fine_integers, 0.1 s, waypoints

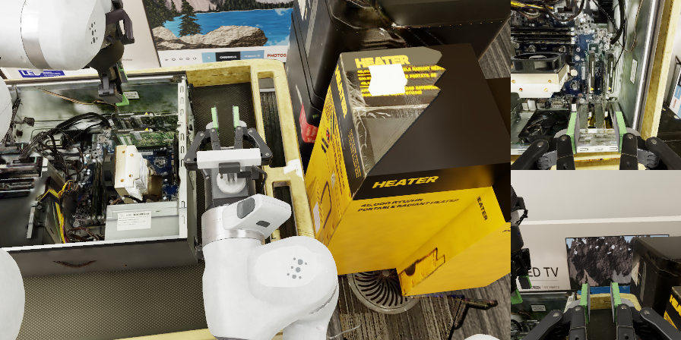R 476 41 330, 100 -3 -1, -3 -100 -1, 28. L 621 236 236, 5 1 -100, 100 0 5, 44. Camera 77 39 957, 43 -5 -90, -11 -99 0
47613,4101,33019,22168,-502,22056,2775,62110,23644,23553,22038,22004,619,4405

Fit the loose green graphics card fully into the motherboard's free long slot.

47567,4103,33030,22196,-518,21995,2809,61619,23537,24504,22095,21949,288,4406
